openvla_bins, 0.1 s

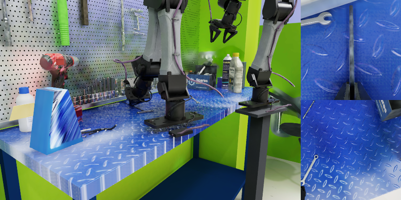R 352 -308 1170, -25 79 56, 84 -10 53, 90. L -84 17 1028, -37 56 74, 86 -10 50, 4. Camera 241, -1 -98 -21

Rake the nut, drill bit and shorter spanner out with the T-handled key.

128 128 128 128 128 128 255 127 127 131 127 129 128 1
